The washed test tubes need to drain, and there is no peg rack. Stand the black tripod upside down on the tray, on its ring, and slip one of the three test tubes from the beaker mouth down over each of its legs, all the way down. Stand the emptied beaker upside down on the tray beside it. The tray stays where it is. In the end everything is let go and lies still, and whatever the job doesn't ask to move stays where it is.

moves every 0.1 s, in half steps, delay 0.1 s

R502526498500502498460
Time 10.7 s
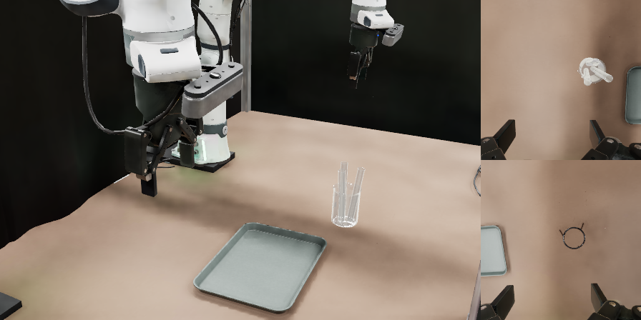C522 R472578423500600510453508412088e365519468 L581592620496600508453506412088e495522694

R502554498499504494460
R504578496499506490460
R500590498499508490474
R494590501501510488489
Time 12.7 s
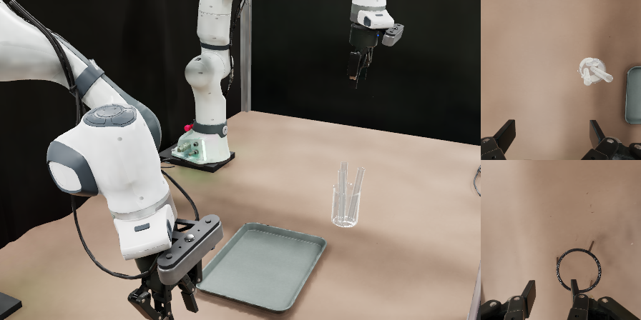C522 R475638420522597505440517422044e367520468 L581592620496600508453506412088e495522694

R504522498501502492500
R504522500501502492500
R504522500501502494500
R504520500501500494500
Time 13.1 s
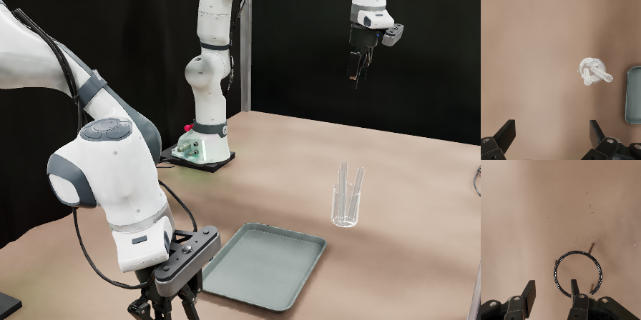C522 R475642420524597504440518422044e368520467 L581592620496600508453506412088e495522694

R506520503501500494500
R506520503501500494500
R506518503501500494500
R506512505
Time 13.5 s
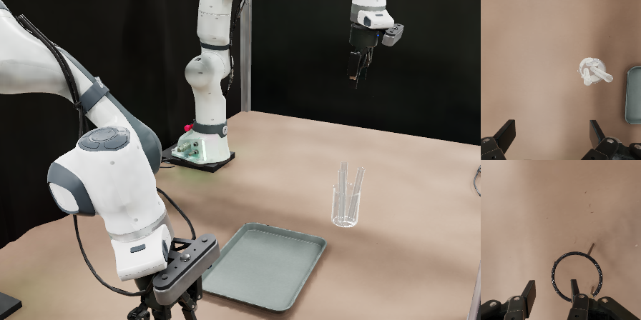C522 R475645420525597504439519423044e370521466 L581592620496600508453506412088e495522694

R506506505
R506500505
R504498504
R504498504
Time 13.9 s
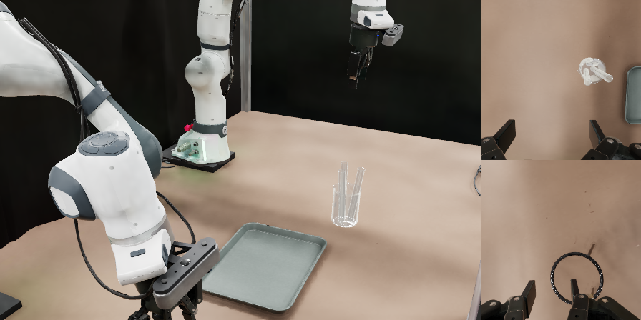C522 R475645420526597504439520423044e370521466 L581592620496600508453506412088e495522694

R502498504
R500500502
R500498502
hold
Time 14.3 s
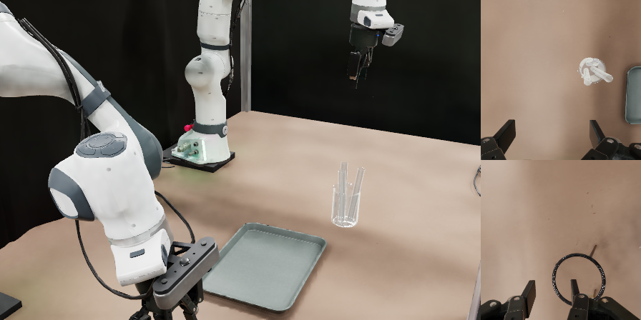C522 R476646420527596504440520423044e370521466 L581592620496600508453506412088e495522694

hold
hold
R501518506
R505540511502502500500
R509558515
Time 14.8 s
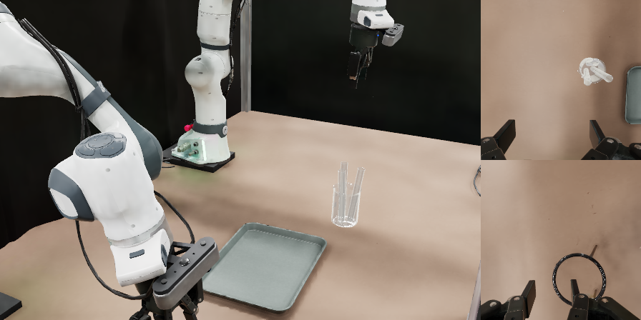C522 R476646421528596505440521423044e371521466 L581592620496600508453506412088e495522694

R511568513504500502500
R511560507
R514552503
R516542500
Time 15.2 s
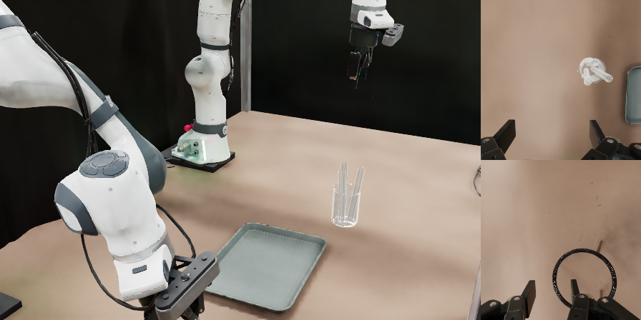C522 R476655423527596506440522423044e375523464 L581592620496600508453506412088e495522694

R518536500
R518530498
R518524498
R518522498
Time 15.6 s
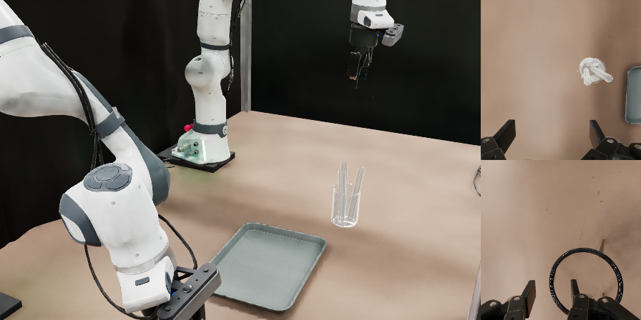C522 R476659423527596506440521423044e378524463 L581592620496600508453506412088e495522694

R518520498
R520522498
R521522496
R521518496
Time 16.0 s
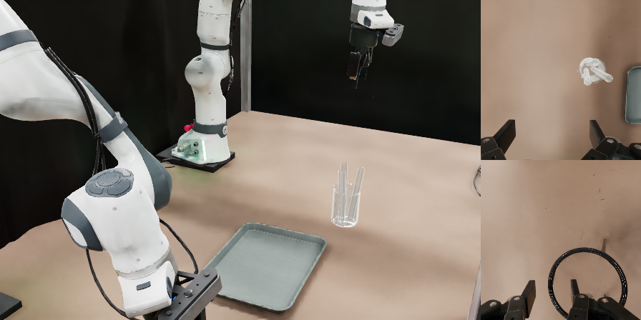C522 R476661424527596506439521423044e379525462 L581592620496600508453506412088e495522694

R519514494
R519510494
R519506494
R519506494
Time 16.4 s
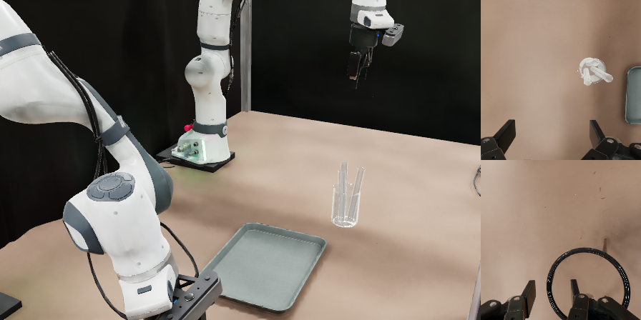C522 R476662424527596506439521423044e380525462 L581592620496600508453506412088e495522694

R519506496
R517506496
R512506497
R506504499
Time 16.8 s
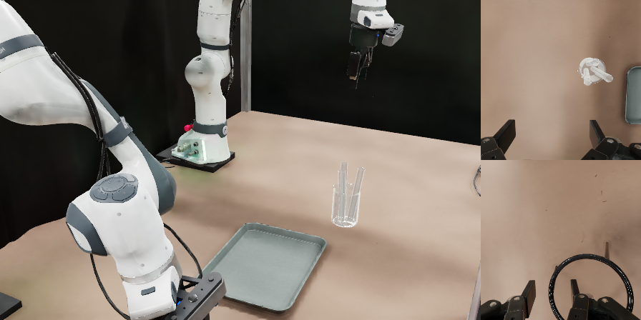C522 R479663423527596506440522423044e382526461 L581592620496600508453506412088e495522694

hold
hold
R496496504
R496496504
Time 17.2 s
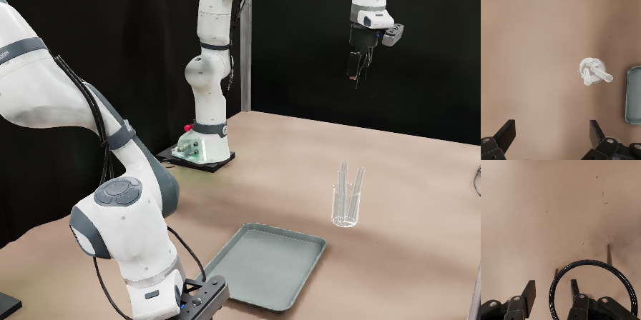C522 R479664423527596506440522423044e383527461 L581592620496600508453506412088e495522694

R496496504
R496496504
R496496504
R496496504
R496496502
R496496502
R498494502
R498494502
R498496502
R496496500
R496500500
R496500500
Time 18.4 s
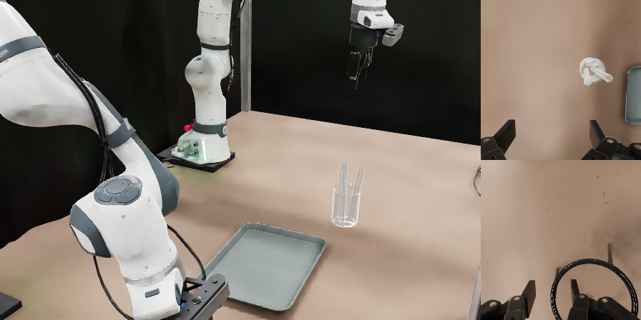C522 R479663423527596506440522423044e382526461 L581592620496600508453506412088e495522694

R496502500
R496502500
R496502500500502502460
R496502500500502502460
R496502500500502500460
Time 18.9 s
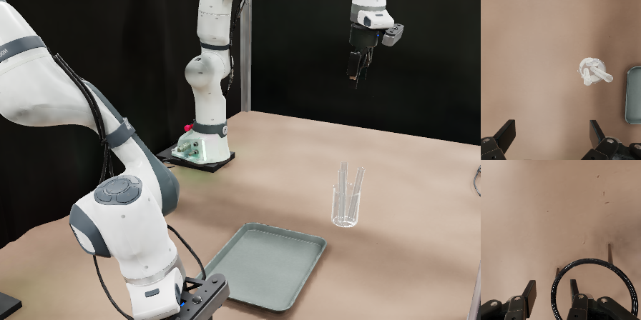C522 R479663423527596507440522423026e382526461 L581592620496600508453506412088e495522694

R496500500500502500473
R498500500500502500489
R498500498500502500491
R498500498500502500492
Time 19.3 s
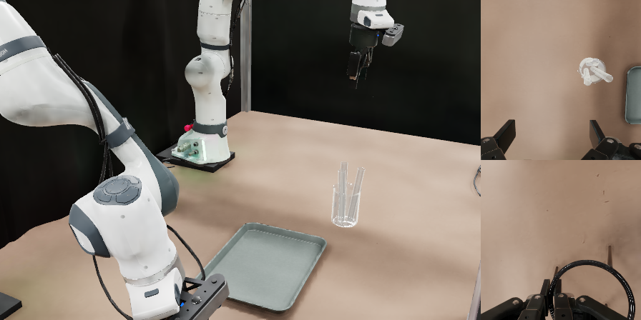C522 R479663423526596507440522423009e382526461 L581592620496600508453506412088e495522694

R498500500500502500492
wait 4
R502482500
R502464500
R502438500
R502416502
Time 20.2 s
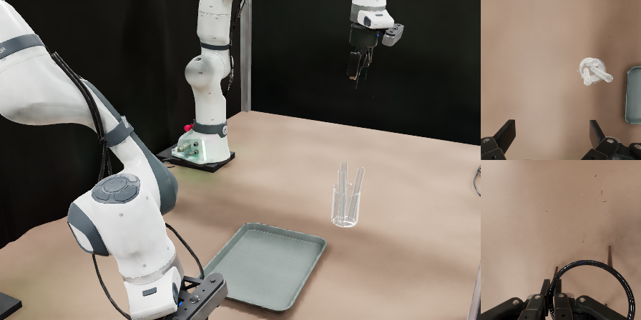C522 R479661423527596507438523425008e380525462 L581592620496600508453506412088e495522694

R512412517510500503492
R523418534521504506492
R537434550533508509492 L489504471489498505460
R555448556541512508492 L478508443479496512460
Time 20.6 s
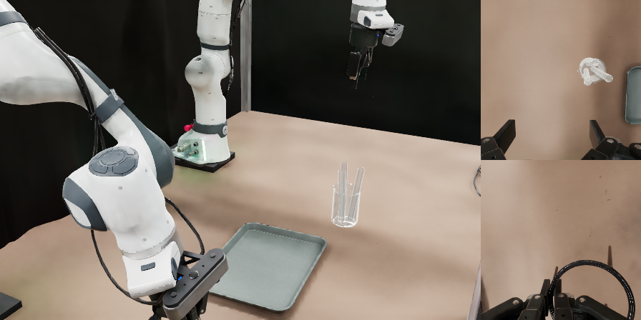C522 R479649429525596515436528429008e375523465 L581592620496600508453505412087e496522694

R568460561547514509492 L468512416470496517460
R574468562549514509492 L463516406466494521477
R580474563551514509492 L462518400464494520493
R584480561551514509492 L462518400462494522500
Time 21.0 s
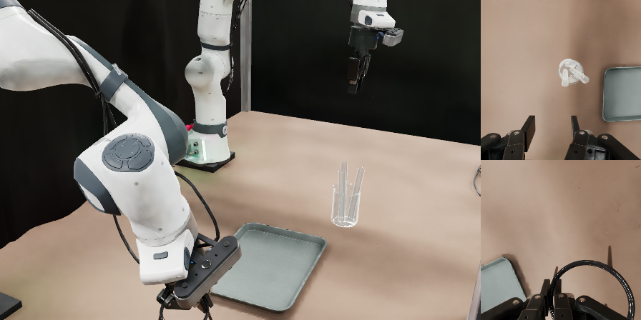C522 R485641441523590536429541443008e376523464 L577594607488599492456488411047e497522693

R584482559551514509492 L462516402462494522500
R583480557553516510492 L462514404462496522500
R581478555553516510492 L461514406462496520500
R581474553554516508492 L461512406462498520500
